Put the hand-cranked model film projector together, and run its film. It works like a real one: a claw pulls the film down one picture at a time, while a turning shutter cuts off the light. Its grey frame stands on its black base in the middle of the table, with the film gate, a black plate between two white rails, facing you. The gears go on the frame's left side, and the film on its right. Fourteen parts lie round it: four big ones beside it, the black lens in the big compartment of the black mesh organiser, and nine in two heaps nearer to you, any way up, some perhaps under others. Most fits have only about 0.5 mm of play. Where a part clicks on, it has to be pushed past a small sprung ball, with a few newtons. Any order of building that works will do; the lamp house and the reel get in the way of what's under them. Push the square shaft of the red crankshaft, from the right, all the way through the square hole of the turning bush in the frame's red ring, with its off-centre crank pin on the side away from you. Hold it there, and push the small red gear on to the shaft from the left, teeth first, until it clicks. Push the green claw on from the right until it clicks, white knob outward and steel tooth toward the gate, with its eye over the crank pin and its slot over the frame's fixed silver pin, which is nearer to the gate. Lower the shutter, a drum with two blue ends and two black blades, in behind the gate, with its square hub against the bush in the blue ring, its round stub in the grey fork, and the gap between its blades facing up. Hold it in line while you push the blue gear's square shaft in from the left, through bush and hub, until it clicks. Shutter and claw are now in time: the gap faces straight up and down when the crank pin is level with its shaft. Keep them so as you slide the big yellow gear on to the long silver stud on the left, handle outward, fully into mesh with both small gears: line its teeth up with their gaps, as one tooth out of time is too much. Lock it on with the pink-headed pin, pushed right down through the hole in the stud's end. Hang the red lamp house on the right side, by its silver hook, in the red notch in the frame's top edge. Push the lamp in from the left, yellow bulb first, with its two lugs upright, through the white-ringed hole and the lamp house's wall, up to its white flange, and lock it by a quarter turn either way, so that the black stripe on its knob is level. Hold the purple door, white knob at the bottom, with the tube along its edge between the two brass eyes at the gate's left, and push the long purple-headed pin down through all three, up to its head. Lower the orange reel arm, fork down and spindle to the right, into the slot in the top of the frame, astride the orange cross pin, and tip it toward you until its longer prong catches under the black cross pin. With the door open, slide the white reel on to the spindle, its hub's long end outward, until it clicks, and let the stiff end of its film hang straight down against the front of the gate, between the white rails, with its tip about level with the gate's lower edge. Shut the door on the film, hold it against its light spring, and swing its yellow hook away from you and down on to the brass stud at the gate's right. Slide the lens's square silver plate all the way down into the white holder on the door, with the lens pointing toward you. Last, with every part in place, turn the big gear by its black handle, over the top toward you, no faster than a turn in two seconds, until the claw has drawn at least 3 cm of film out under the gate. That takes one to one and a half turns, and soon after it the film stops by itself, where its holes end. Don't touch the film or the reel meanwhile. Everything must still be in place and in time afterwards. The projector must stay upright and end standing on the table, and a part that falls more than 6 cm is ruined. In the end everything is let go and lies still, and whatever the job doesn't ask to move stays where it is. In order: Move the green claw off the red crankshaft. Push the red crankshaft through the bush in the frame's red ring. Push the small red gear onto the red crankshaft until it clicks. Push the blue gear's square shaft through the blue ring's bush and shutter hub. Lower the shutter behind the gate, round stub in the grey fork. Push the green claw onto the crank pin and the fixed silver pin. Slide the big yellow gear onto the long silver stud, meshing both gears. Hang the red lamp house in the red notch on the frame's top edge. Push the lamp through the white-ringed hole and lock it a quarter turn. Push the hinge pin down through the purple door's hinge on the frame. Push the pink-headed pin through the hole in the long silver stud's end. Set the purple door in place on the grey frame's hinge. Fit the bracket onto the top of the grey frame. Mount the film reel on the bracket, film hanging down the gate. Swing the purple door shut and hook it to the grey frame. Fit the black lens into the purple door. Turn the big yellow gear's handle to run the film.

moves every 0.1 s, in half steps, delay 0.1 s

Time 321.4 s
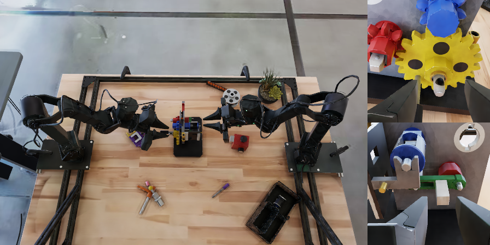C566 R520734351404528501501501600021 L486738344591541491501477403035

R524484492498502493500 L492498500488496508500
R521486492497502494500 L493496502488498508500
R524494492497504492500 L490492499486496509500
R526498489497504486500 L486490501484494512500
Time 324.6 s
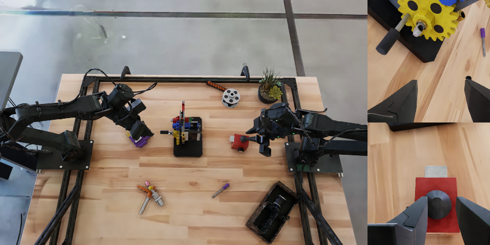C566 R562736337434575510516502599021 L470728338572566479539436433035

R528506493501502493500 L498502493490496507500
R529506492502500491500 L500502492490494507500
R521506495501500493500 L500500494495496506500
R510504498 L505504486491494510500
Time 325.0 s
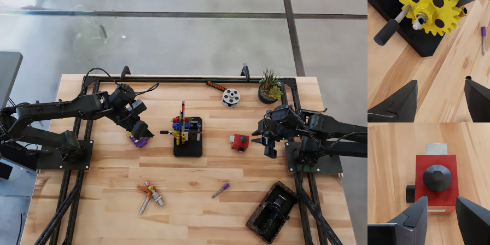C566 R568737336438578510517500599021 L470728336570568478544435438035

L510508480482490516500
L512510478481488518500
L512510478484488518500
L513510477485488519500
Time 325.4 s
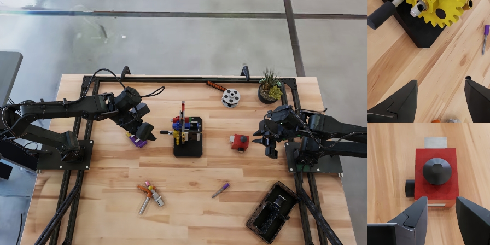C566 R568738336439579511517500598021 L472729333564572475554434448035

L512510475485488519500
L508508486489490512500
L508508483491490513500
L509510478491490516500
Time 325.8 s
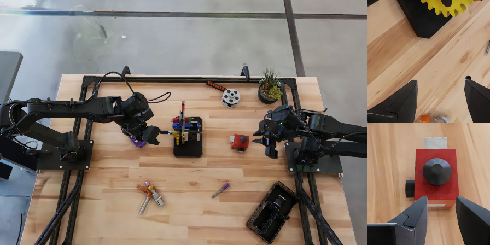C566 R568737336439579511517500598021 L474730329558577474565437457035

L512510473488488519500
L506510481491490513500
L506508481491488513500
L508510477491486516500
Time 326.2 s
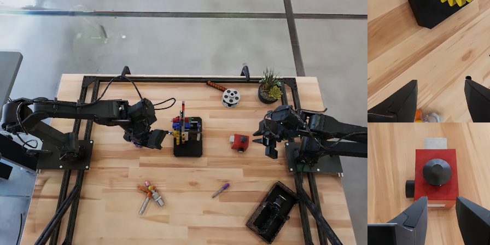C566 R568737336439579511517500598021 L476732324552581473574442466035

L510512474492488517500
L508510477492488514500
L506510479493488513500
L506512476494488516500
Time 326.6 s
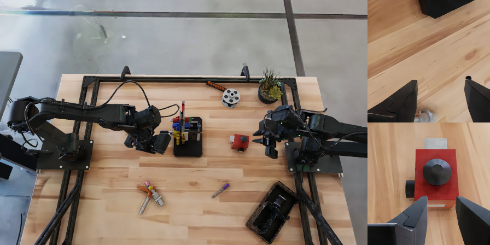C566 R568737336439579511517500598021 L478734320545585473582448475035

L506512473495486517500
L504512472495486517500
L505512474496486516500
L505512474495486514500
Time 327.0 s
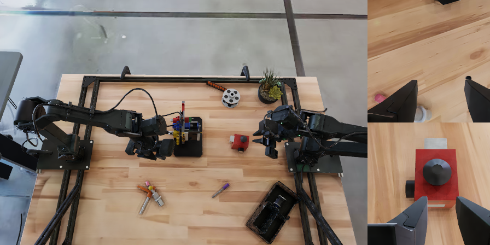C566 R568737336439579511517500598021 L479736314537589475590459486035

L503514473498486514500
L503514473498486514500
L503508481498490511500
L502508483499490510500
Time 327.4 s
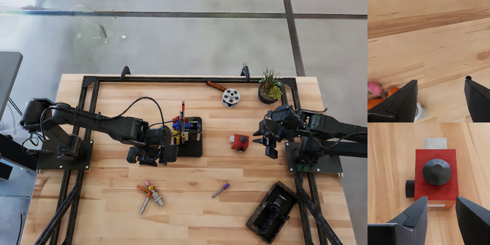C566 R568737336439579511517500598021 L480739309531592477594467495035

L502510477499488510500
L500514473499486513500
L500512473501484514500
L499510477500488511500
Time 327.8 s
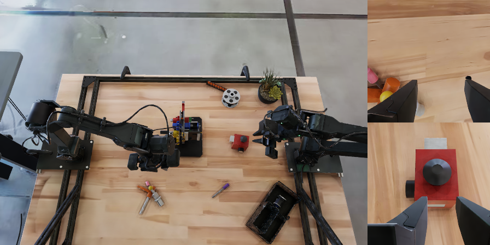C566 R568737336439579511517500598021 L480740305527594479596473502035

L499510477500488511500
L500510476500486511500
L502510472502484513500
L500510473502484513500
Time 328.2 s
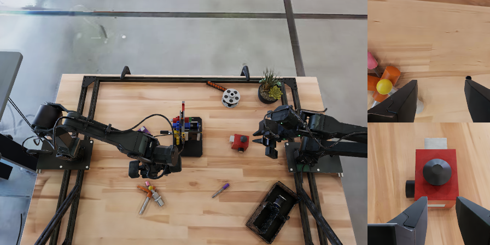C566 R568737336439579511517500599021 L480742299521596483598481511035

L499508480502488510500
L499508480502488510500
L500508476503484511500
L500508473505482513500
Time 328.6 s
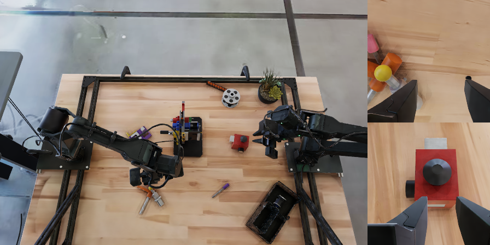C566 R568737336439579511517500599021 L480744295515598487597488520035

L500508473503484511500
L500506476505482513500
L500506476505480513500
L500506476506482511500
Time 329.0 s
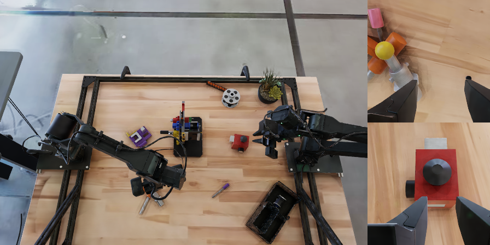C566 R568737336439579511517500599021 L481745290510599492595493530035

L499506477505484510500
L499504480505486510500
L499504483506486508500
L498504485506488508500
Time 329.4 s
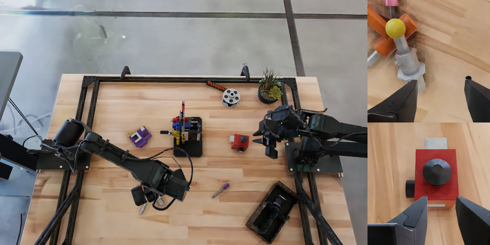C566 R568737336439579511517500599021 L481746286503600497591498541035

L498502485505490507500
L497504486505490507500
L498504490504490504500
L498502493504492504500
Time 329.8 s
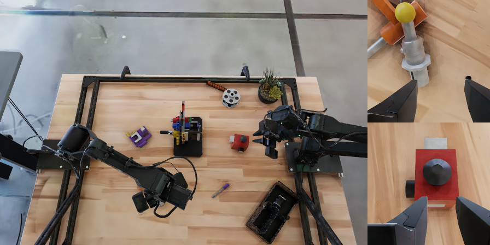C566 R568737336439579511517500599021 L480746283499600501588500547035

L495502493504494504500
L498502493503494503500
L498504493503492503500
L497504492504492504500
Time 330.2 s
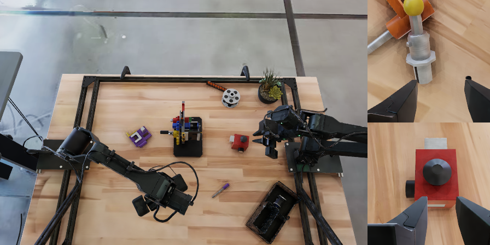C566 R568737336439579511517500599021 L480747281498600503586500550035

L497502492504494504500
L497502492503494503500
L497504492503494503500
L497504492504494504500
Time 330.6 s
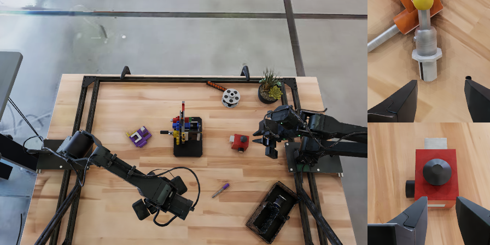C566 R568737336439579511517500599021 L480747279496600506584500555035

L500502492504494504500
L497502494504492504500
L497504494503494503500
L497504497
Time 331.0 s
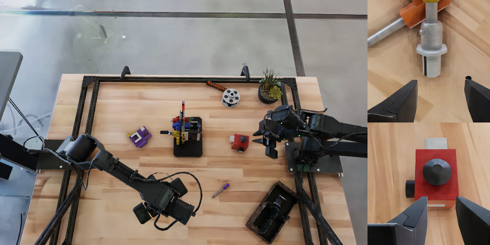C566 R568737336439579511517500599021 L480747278494599508582500558035

hold
hold
hold
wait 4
R492510500500500500540 L497510500
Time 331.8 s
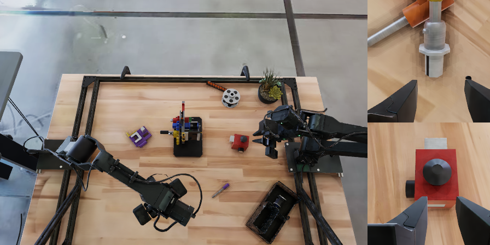C566 R568737336439579511517500599021 L479748278493599508581500558035

R485518502500500500540 L497520500
R482522502499500499529 L494524500500498500500
R486516501499502499509 L497518500
R487514502 L497514500
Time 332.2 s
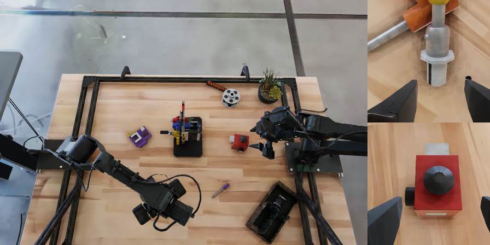C566 R565739336438578511517500599060 L478751278493599509581501559035

R487516502 L499512501
R487518502 L499514501
R487514502 L499512499
R490514502 L499512499
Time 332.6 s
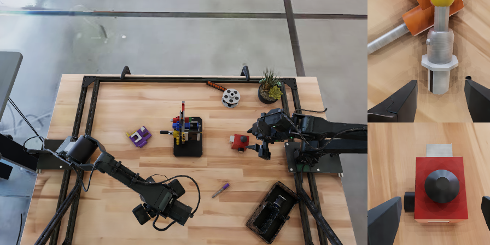C566 R563744336439579510517500599061 L478754278493599509581501559035

R490512502 L499510501
R492512500 L499510501
R492508503 L500508500
R496506502
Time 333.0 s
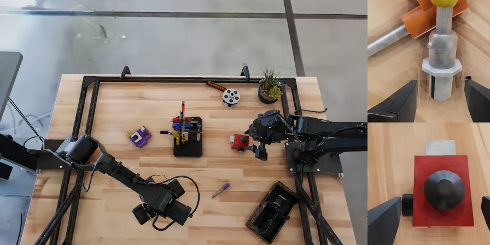C566 R561746336440579510517500598061 L477756279493599509581501559035

R497506500 L500506500
R497506500 L500508500
R496506502 L500508500
R496506502 L500508500
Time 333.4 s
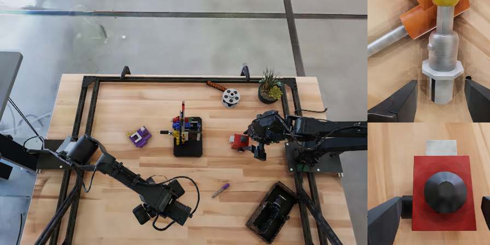C566 R561747336440579510517500599061 L477757279493599509581501559035

R496506502 L500510500
R496506502 L500510500
R494508500 L500506500
R494508500
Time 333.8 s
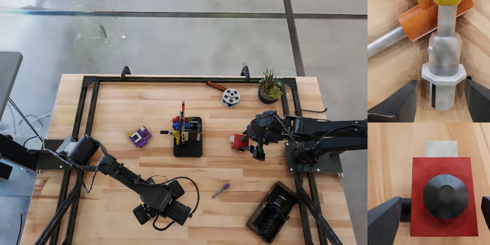C566 R560748336440579510517500598061 L477759279493599509581501559035

R494508500
R496508502
R496508502
R497504503
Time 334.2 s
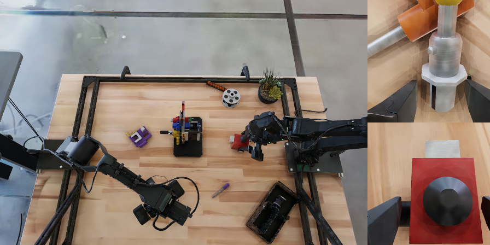C566 R559750337440579510517500598061 L477759279493599509581501559035

hold
hold
hold
hold
R500500500500500500460 L500500500501500499465
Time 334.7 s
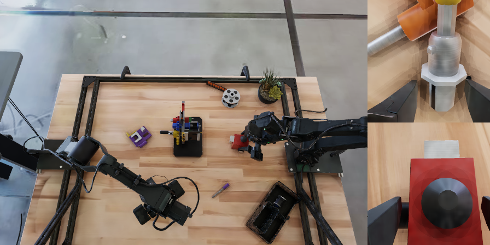C566 R559750337440579511518500598061 L477759279493599509581501559035

R500500500500500500460 L497500500501500499465
R500500500500500500460 L499500501500500500477
R499500499500500500460 L500500500500500500483
R500500500500500500460 L501498499500500500483
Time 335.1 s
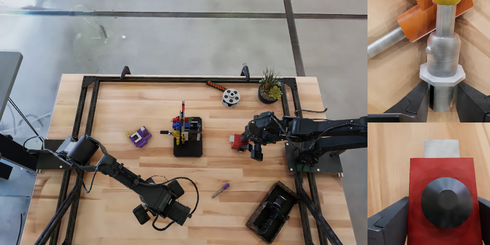C566 R559750337440579511518500598046 L478759279494599509581500559018

R500498500500500500460 L501500499500500500483
hold
hold
R500488500 L499488501
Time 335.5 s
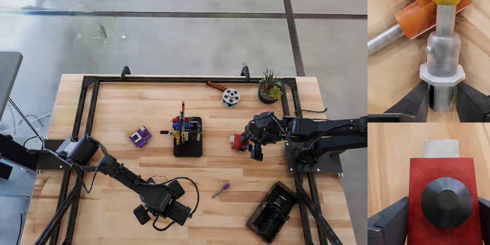C566 R559750337440579511518500598046 L478759279494599509581500559018

R500476500 L499476501
R500470500 L499470501
R500468500 L499468499
R500468500 L499470499
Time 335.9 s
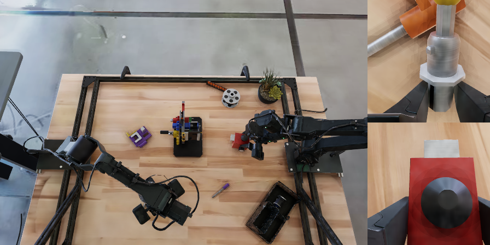C566 R559746337440579511518500598046 L478755279494599509581500559018

R500468500 L500468500
R500468500 L500468500
R500466500 L500470500
R500474500 L500476500
